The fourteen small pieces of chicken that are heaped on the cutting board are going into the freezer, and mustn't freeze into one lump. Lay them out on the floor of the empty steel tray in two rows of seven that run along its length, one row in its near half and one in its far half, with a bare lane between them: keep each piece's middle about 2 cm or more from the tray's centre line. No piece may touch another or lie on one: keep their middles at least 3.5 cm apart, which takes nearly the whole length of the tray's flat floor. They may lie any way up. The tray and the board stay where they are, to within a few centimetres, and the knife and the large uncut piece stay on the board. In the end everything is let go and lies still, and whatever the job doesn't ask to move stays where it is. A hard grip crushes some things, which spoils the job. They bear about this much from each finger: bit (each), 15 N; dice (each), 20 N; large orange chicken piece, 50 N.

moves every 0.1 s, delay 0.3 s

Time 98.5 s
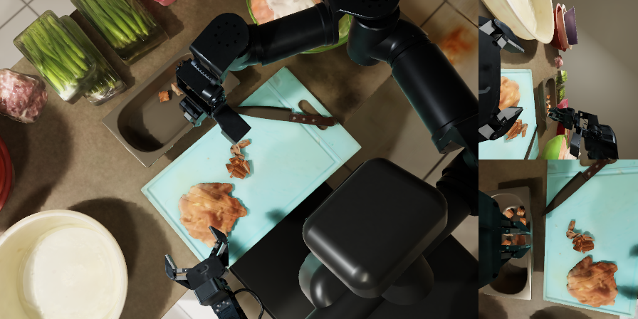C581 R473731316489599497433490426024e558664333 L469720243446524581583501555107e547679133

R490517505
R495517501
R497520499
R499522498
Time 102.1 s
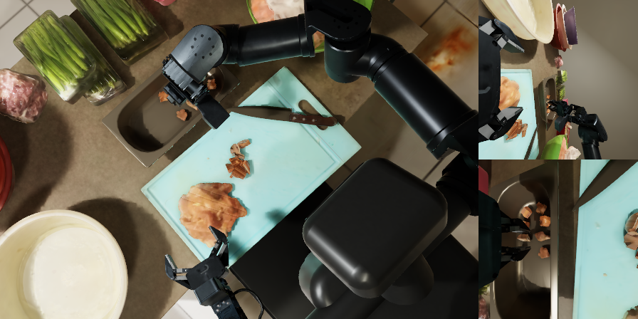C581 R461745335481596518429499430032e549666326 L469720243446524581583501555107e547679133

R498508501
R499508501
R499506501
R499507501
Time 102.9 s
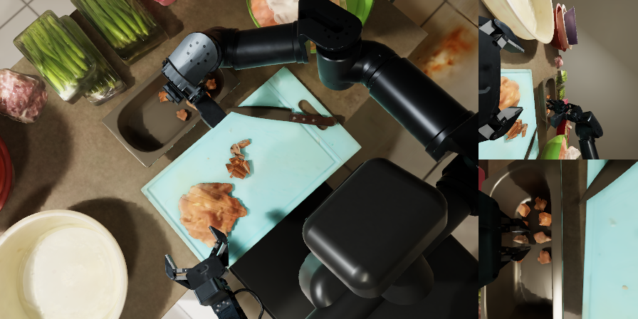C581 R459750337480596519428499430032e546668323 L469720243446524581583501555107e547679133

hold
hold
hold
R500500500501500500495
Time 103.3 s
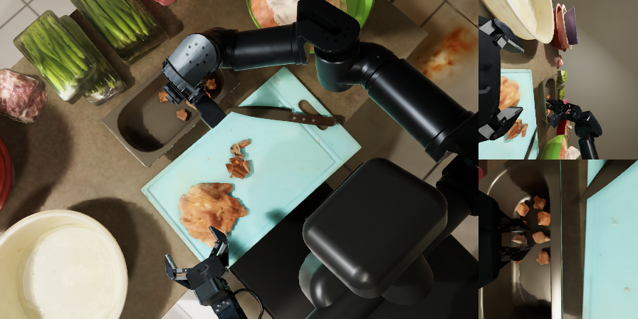C581 R460751337481596519428499430032e546668322 L469720243446524581583501555107e547679133

R500500500501500500495
R500500499500500500491
R501500500500500500491
R501500500500500500491
R500500500500500500491
R500500500500500500491
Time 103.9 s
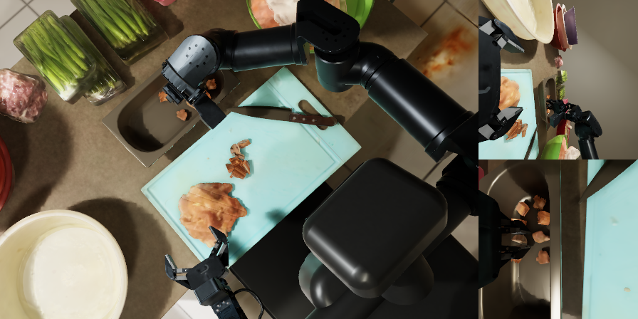C581 R459751337480596520428500430023e546668322 L469720243446524581583501555107e547679133

R500500500500500500492
R500500500500500500493
R500500500500500500494
R500501500500500500495
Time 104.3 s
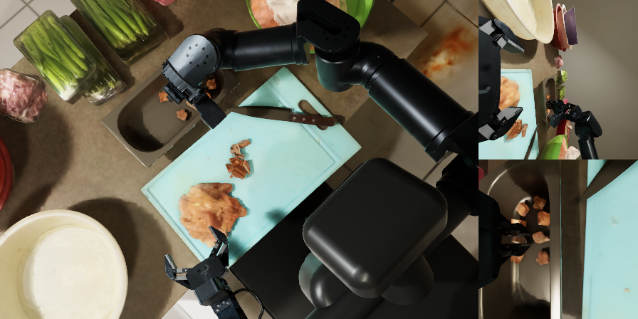C581 R460751337480596520428500430015e546668322 L469720243446524581583501555107e547679133

R500501500500500500495
R500500500500500500506
R500499499
R501497498
R502496496
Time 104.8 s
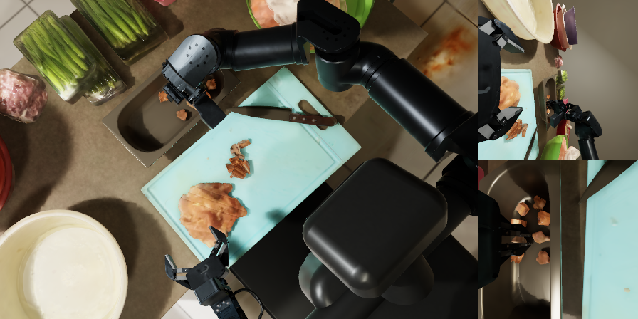C581 R459751337480596519428500430014e546668323 L469720243446524581583501555107e547679133

R501498496
R500501496
R500502498
R500502499
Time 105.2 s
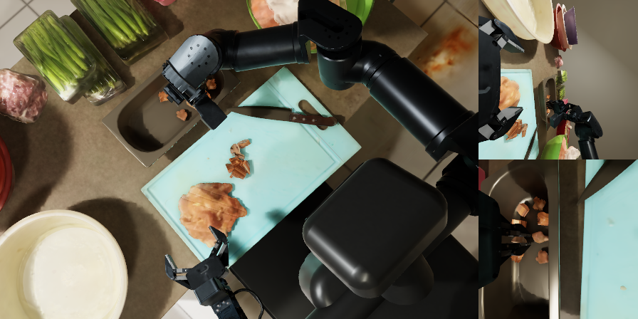C581 R460750336480596520428500430014e547668323 L469720243446524581583501555107e547679133

R500501500500500500514
R500500500500500500511
R500500499500500500507
hold
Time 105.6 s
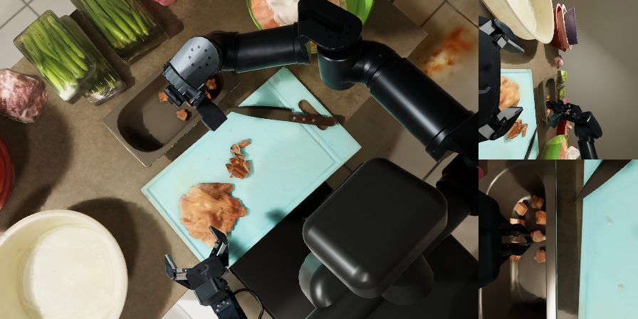C581 R460751335480596520428500430018e547668323 L469720243446524581583501555107e547679133

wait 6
R500497500
R501494499
R504488499
R506483500498501499500
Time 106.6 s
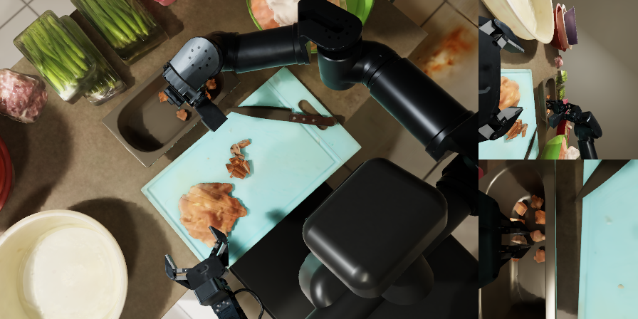C581 R460751335481596520428500430024e547668324 L469720243446524581583501555107e547679133

R513484506495501497492
R518487511493501495492
R521494517492502493485
R521500518492503492489
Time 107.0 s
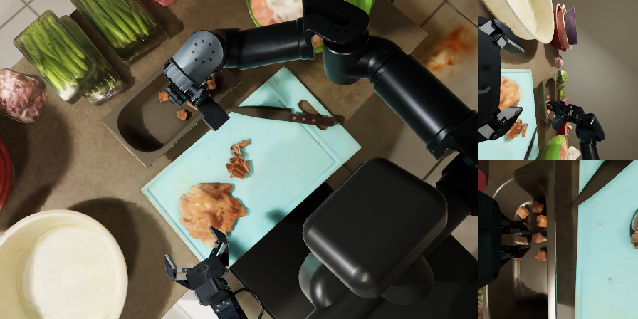C581 R463746334483597516428499430023e549667326 L469720243446524581583501555107e547679133

R513508513494502495492
R507514508497501497500
R503515502
R502515498
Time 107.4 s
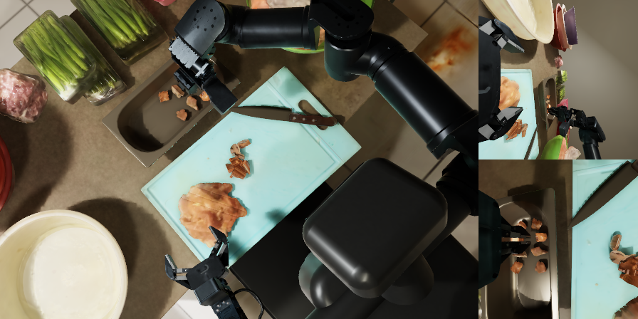C581 R472746340493600505426498433004e547665325 L469720243446524581583501555107e547679133

R502510495
R503506495
R503503495
R502501496
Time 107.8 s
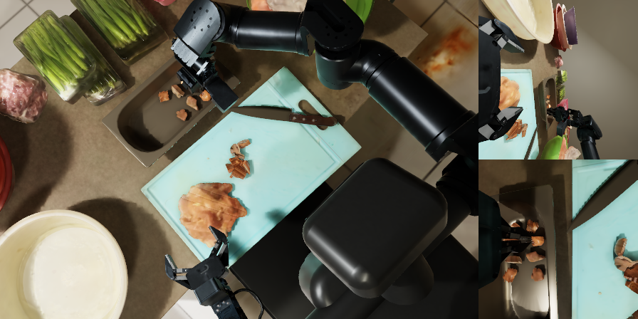C581 R472751340494600505426499433003e546666323 L469720243446524581583501555107e547679133

R501498499
R500495501
R498489504
R497483505
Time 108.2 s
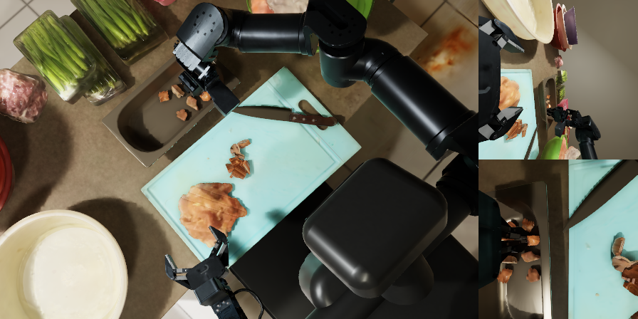C581 R473751339494600504426499433003e547667324 L469720243446524581583501555107e547679133

R497482505
R497483504
R498490503
R499495502
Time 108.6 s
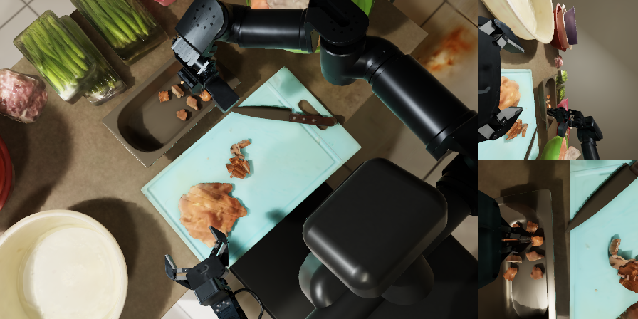C581 R473747340494600504426499433003e547665325 L469720243446524581583501555107e547679133

hold
hold
hold
hold
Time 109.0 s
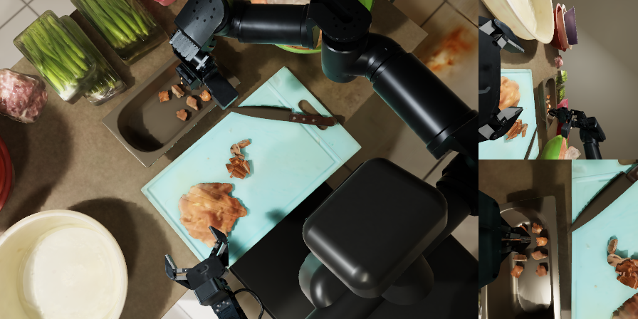C581 R473744341494600504426499433003e547664326 L469720243446524581583501555107e547679133

R499496500
R500492500
R501482498500501501506 Le479496488
R503475498499502501506 Le473495485
R506474493499506502506 L503501501
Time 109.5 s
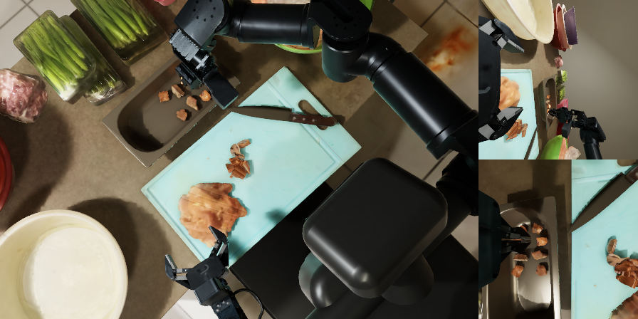C581 R472743340494600504426499433003e549663327 L469720243446524581583501555107e546679132

R509477489499510503500
R514487480498513505500 L499502504498501501500e478501492
R517495477497516506500 L499504509497504503500e470506492
R520500473496517505500 L499505523495510505489
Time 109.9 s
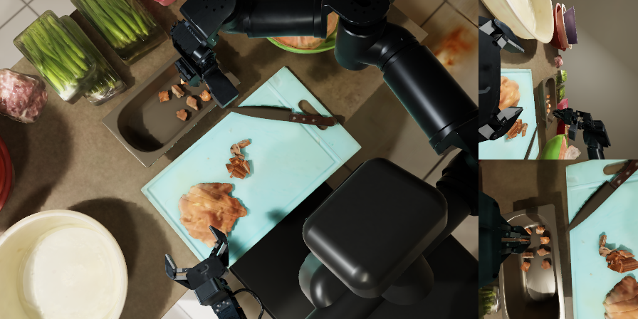C581 R474733338492600504420496440008e558663333 L469720243446524581583501555107e540679129

R520500473496517505500 L499509532493513506489
R518500474496516505500 L499504538495515507482
R518500476496515505500 L501502539496516506488
R513501483497510503500e518517499 L500500529497512504492
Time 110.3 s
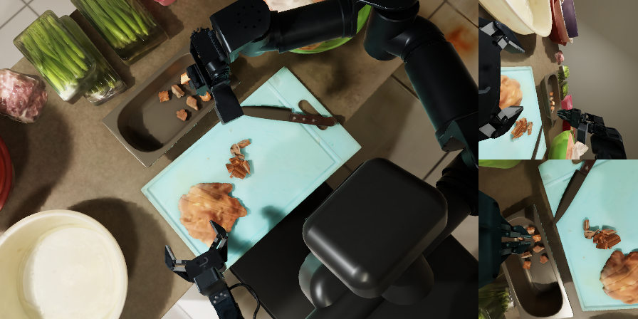C581 R480730329485599504408487463009e572667339 L469724250454529584589510545098e530684129

R513501481496511503500e516518497 L501499529496512504489
R514500478495515505500 L504502533494514505491
R512501482496510503500 L502498526497510505494
R513501481496511503500 L502497524496511506491
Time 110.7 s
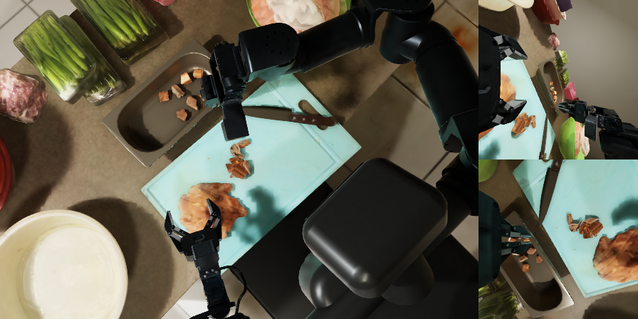C581 R485729322480598503404480482009e580673339 L470726263470533589595516526084e515694134

R515498479495516504500 L505502527492514507492
R517499475494516506500 L503498530490515511489
R515500479494516507500 L503497528490514512493
R512501486493515508500 L503496524491514512492
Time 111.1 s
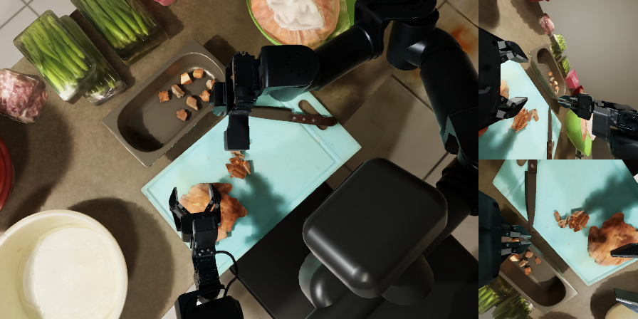C581 R490729315474597502403474504009e586679338 L473727273484540590597523507072e500700142

R510501491493514510500 L502497521490514512494
R509501497493514511500 L500499517489513513493
R509502497493514511500 L499497516490512514495
R509502499492514511500 L499499514490512513494
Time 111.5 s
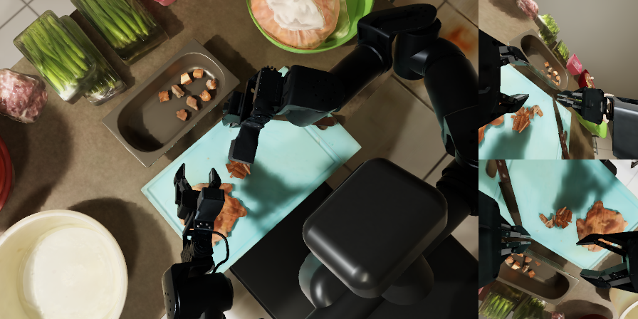C581 R495727310462593501411463528009e592685335 L475728283496552585592535483062e482703154

R509503498491513511500 L498500512489512513500
R510503500491514510500 L496500510489512514495
R511503500491514510500 L496500509489512513500
R511503499490513511500e531523473 L495501507489512513495
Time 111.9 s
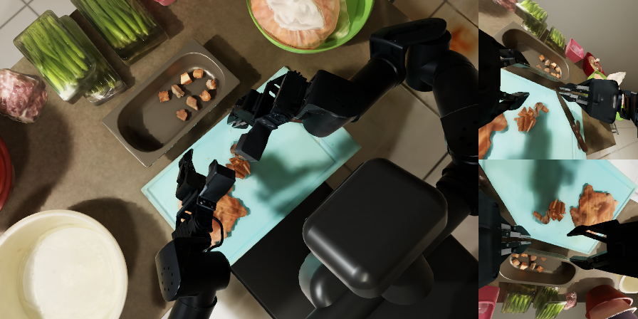C581 R497727310447585501426453548009e601692330 L477728288502565576581544461056e467700168

R512504500490513511500e533523469 L493501507489512513500
R513505500489514510500 L493501506489512512495
R513504499488513511500 L492501506489512512500
R514503500488513511500 L492501505489513512500
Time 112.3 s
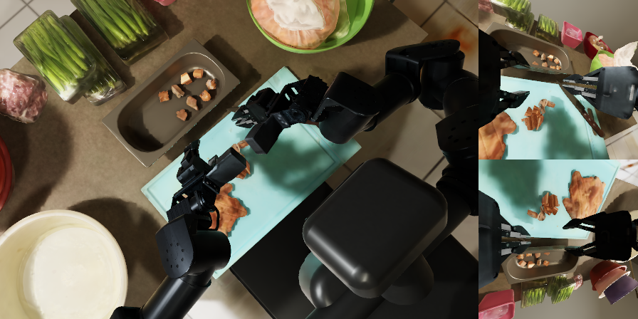C581 R500726312434575503445449566009e612699321 L479729292505577564564547439050e455692182

R516504502489513510500 L492501505489513511500
R516504503489513511500 L490501505489512510500
R517505503488513511500 L490501505489512510500
R520506505488514510500 L490501504490513509494
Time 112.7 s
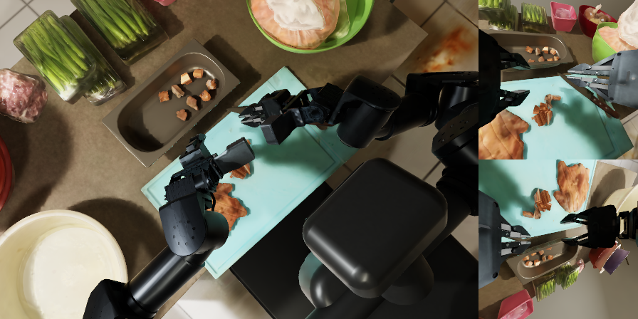C581 R504726313423564506467453582009e624706307 L480729294505587549544542420047e448683195

R521505506489514510500 L491502504490513508494
R523505506489514510500 L490502503489512508494
R526506507489514510500 L491502503489512508500
R530505509490515509500 L490501503489513506500
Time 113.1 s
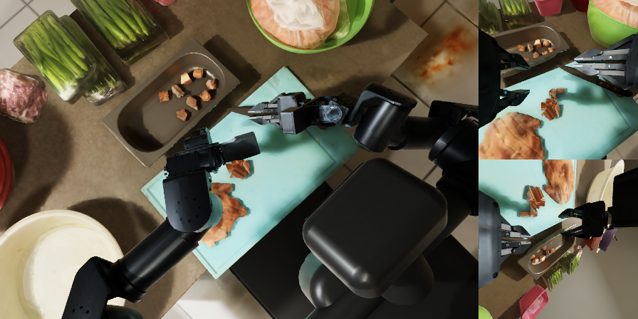C581 R510726315415551512490462592009e635708288 L480730296504594533521531407043e445674205

R534507510491516508500 L490502503489513505500
R537504507491516508500 L490501503489511505500
R540503505490515508500 L492502502490510504500
R529503502493510505500 L492502502494506502500
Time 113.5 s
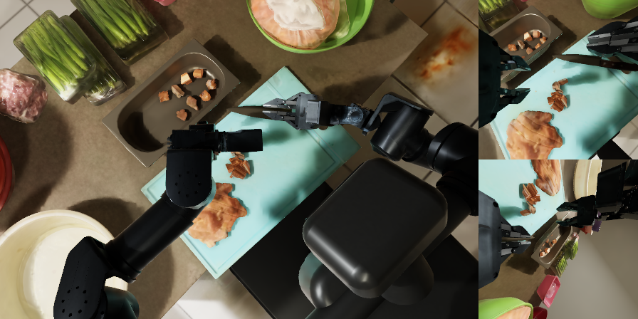C581 R519725319411539523513474596009e643705268 L480730297500599515499515401040e445668213

R530501500494509504500 L492502501497502500500
R533496499493509506500e518471475 L493502500498502500500
R536498499492510505500e521466479 L493502499498502500500
R532500498494507503500 L494502499
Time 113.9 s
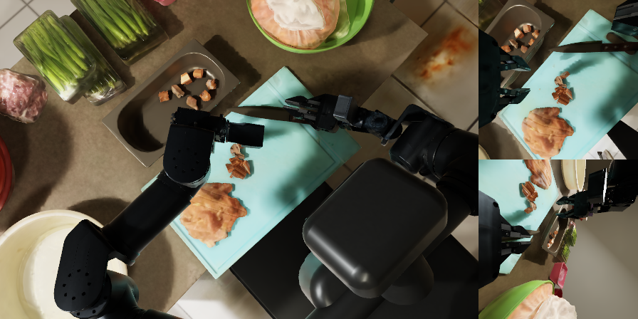C581 R533724320412532534532488594009e649695250 L480730298497600503486503401040e446665220

R525500498495505502500 L494502499
R521500499495505502500e513478495 L494502499
R516499499497504502500e515479503 L494502499
R513501497498502501500 L494502498
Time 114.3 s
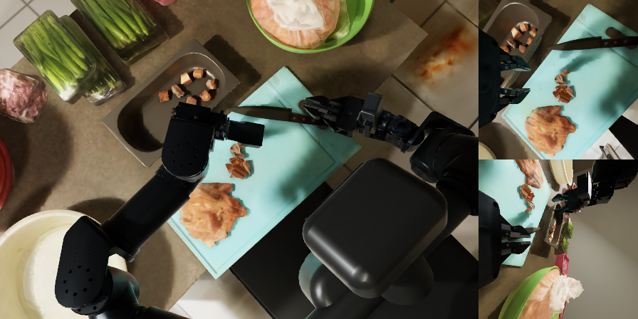C581 R543723320413530539540497591009e654687244 L480730298497600502484501401040e446664220

R511502498497502501500 L495501499e497493497
R510501499498502501500e509487504 L497500499e498493499
R509500500498502501500e510487507 L497499500
R509502498498501501500
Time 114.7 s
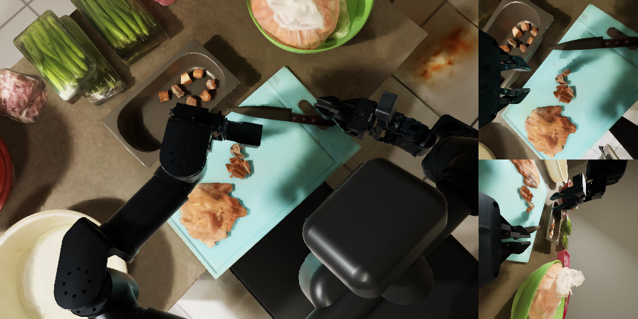C581 R548722319414529542544503590009e658680243 L479731297498600502485501401040e445664220

R509501499498502501500
R506502499
R503501500e506494507
Re505496508
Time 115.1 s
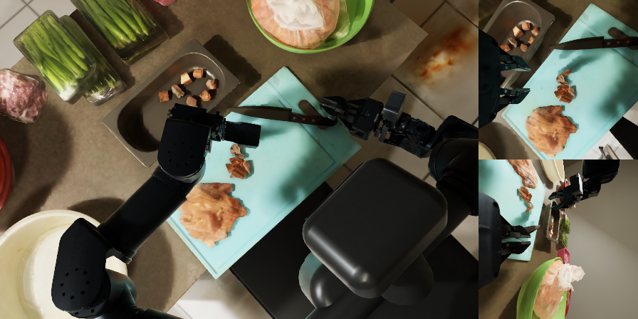C581 R551721319414528543546506588009e660677244 L478731298497600502485502401040e445663220

R500502499
R501502499
hold
hold
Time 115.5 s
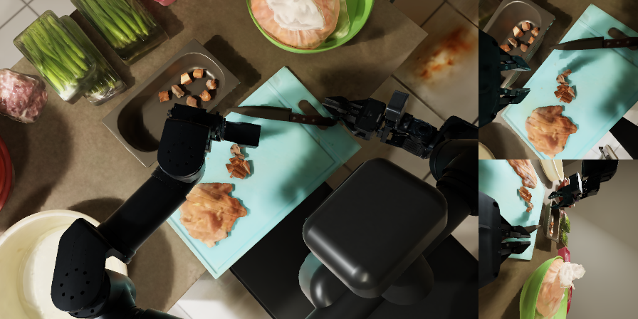C581 R552721320414528544547506588009e661675244 L478731297498600502485502401040e445663220

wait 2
L504503496500498499500
L508505493500496498500
L516512484499492495500
L520516480499490493500
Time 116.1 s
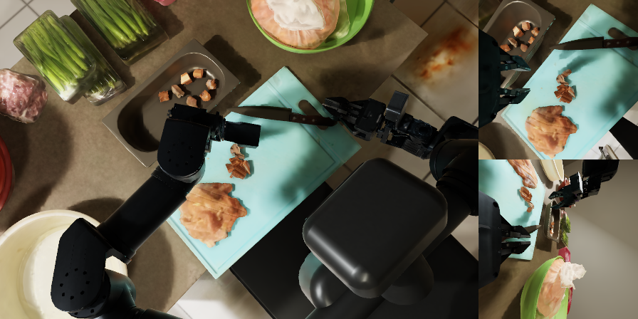C581 R552721319415528544547506588009e661675244 L478731297498600502486502401040e445663219

L518514483499493494500
L515510486499494495500
L513508488500494495500
L512509489500495496500
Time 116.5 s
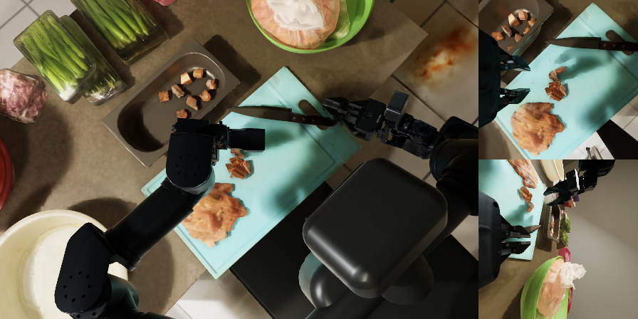C581 R552721319415528544547506588009e661675244 L484736291505600501498502400040e445667216

L510507491499496497500
L509505492499497497500
L507504494500497497500
L506504495500498498500
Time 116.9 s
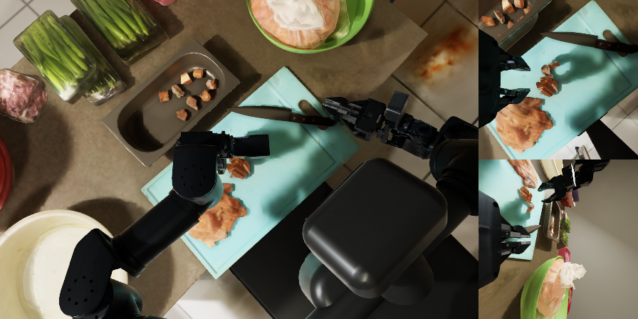C581 R552721319415528544547506588009e661675244 L489739287509600501506501400040e445671214

L505504495499498498500
L505504495499498498500
L505504496500497498500
L504502498
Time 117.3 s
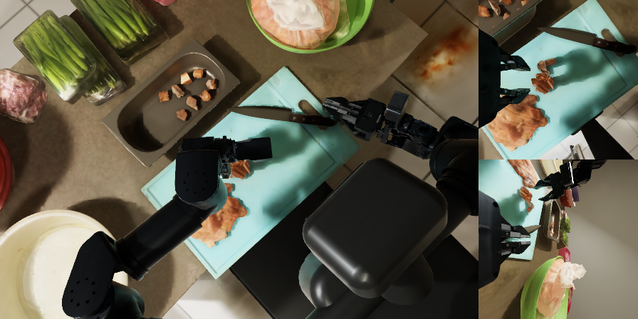C581 R552721319415528544547506588009e661675244 L491740284512599501509500400040e446673213

L502501499
hold
hold
L498502500500499500495
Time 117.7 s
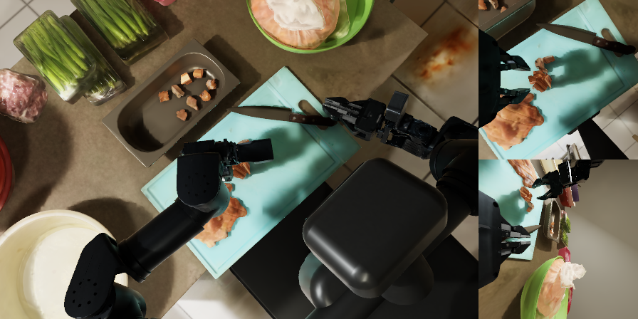C581 R552721319415528544547506588009e661675244 L492741283514599501511500401040e446674212

L495504499500499500495
L491509498500497500500
L489513498500496500500
L492516498499497500500
L496517499
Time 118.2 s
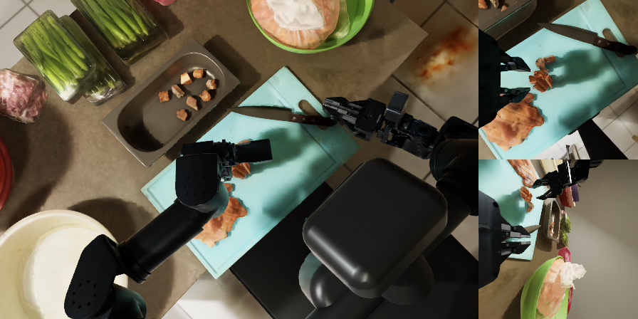C581 R552721319415528544547506588009e661675244 L490743283514599502513500401036e446675211

L502515499
L506513500
L508508501
L508504501
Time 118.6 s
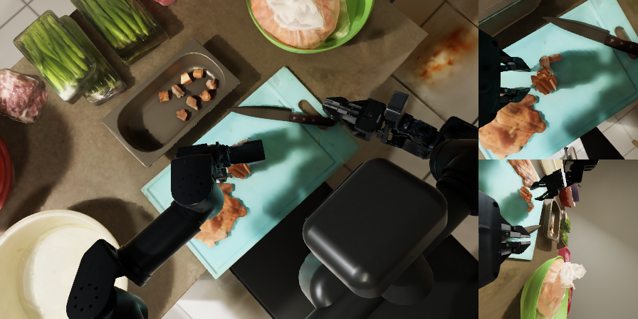C581 R552721319415528544547506588009e661675244 L488749283514599502516500401036e447677210

L506502501
L505501501
L503501500500500500495
L502500500500500500495
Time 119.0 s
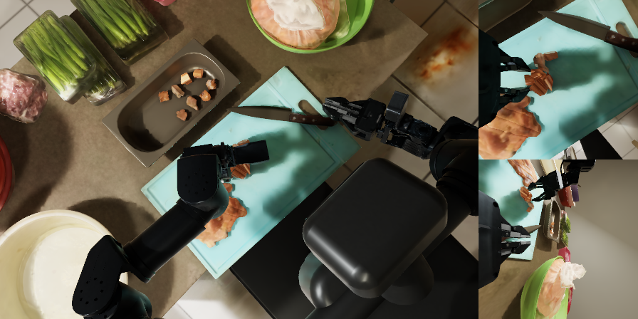C581 R552721319415528544547506588009e661675244 L491751283514599502516499401036e448679211

L501500500500500500490
L501500500500500500490
L501500500500500500490
L501500500500500500490
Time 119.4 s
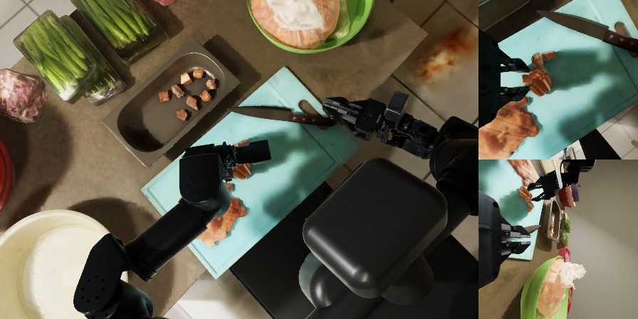C581 R552721319415528544547506588009e661675244 L492751283514599502517499401030e448679211

L501500500500500500490
L501500500500500500490
L500500500500500500493
L500500500500500500495
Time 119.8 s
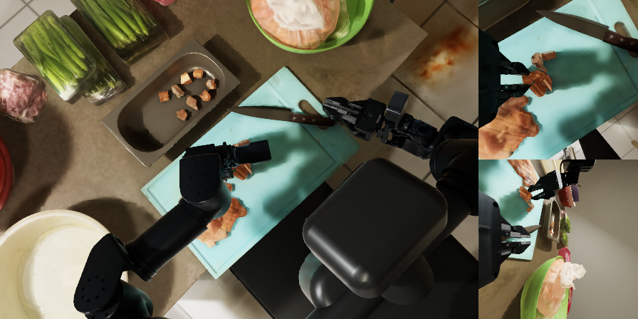C581 R552721319415528544547506588009e661675244 L492751283514599502517499401017e448679211

L500500500500500500495
L499497500500500500505
L499493500
L496484501501501501500
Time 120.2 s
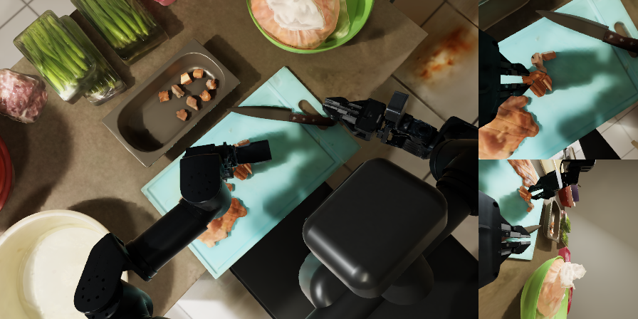C581 R552721319415528544547506588009e661675244 L492751283514599502517500401016e448679211

L493477502501503501500
L487476506501507503500
L483477509502510504500
L479481511502514506500
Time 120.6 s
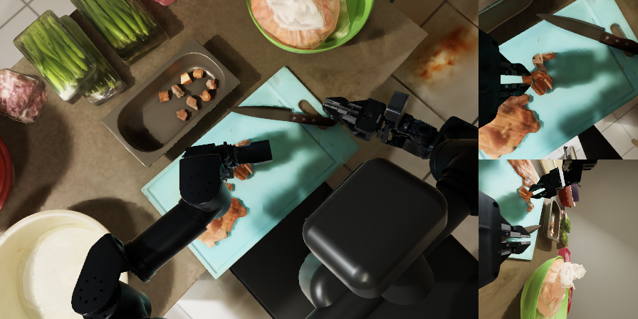C581 R552721319415528544547506588009e661675244 L491746283514599502514500401016e447676211

L476484512502516507500
L475485513501517507500
L475485513501517507500
L476486513501516507500
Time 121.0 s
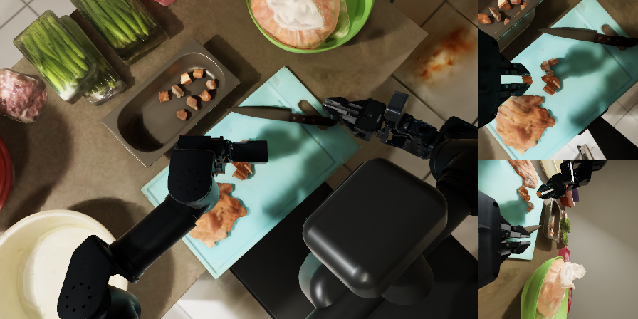C581 R552721319415528544547506588009e661675244 L485738287508600502494502400016e444669212

L479487511501514506500
L484490509500510504500e499494502
L489493506500506503500e500497502
L495497504
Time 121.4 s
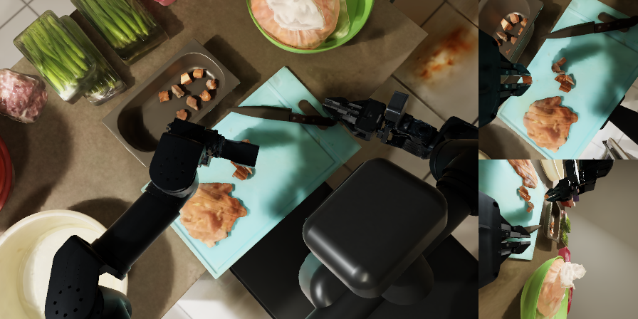C581 R552721319415528544547506588009e661675244 L477732292499600502468502405016e443663213

L498499501
L498500501
L499500500
L497499501500502500500
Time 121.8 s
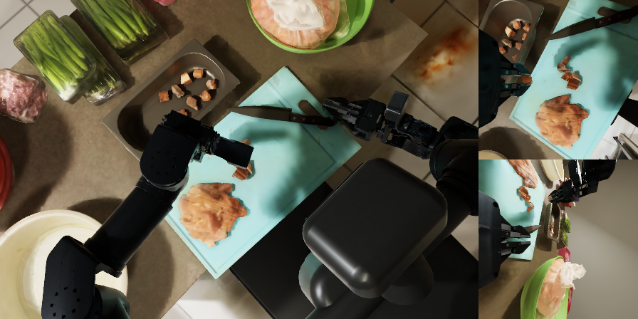C581 R552721319415528544547506588009e661675244 L475731293498600502465501406016e443662214

L495499502500505500500
L489500503500509501500
L485500503500513501500
L481500504500516501500
L478499505500518501500
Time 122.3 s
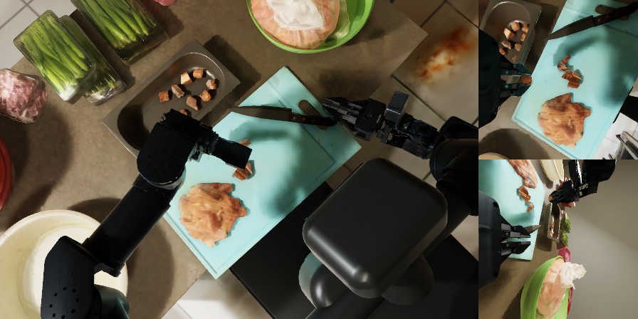C581 R552721319415528544547506588009e661675244 L473731293498600502454501411016e443660214

L478499506500518502500
L479499506500518502500
L480499506500519502500
L479499506500518502500
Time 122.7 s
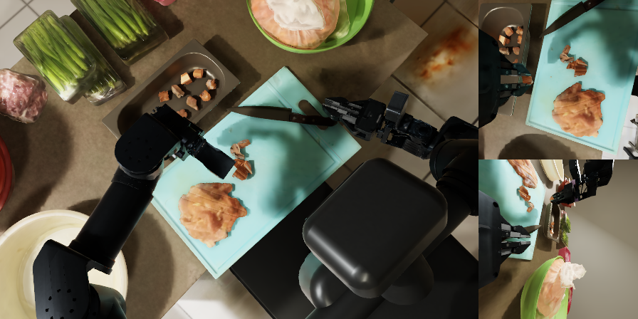C581 R552721319415528544547506588009e661675244 L467731295497600503435500424016e443658215

L480499506499518501500
L480499505499518501500
L479499506500518502500e507499517
L480498506500519502500e508500517
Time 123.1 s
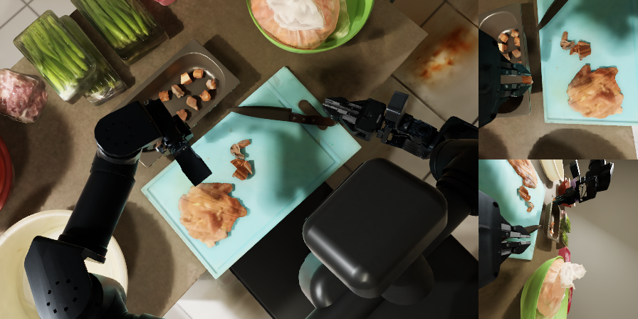C581 R552721319415528544547506588009e661675244 L460732297497600503416499446016e444655220

L483499506500518500500
L483499506500518501500
L482498506499518501500
L485497507499518500500
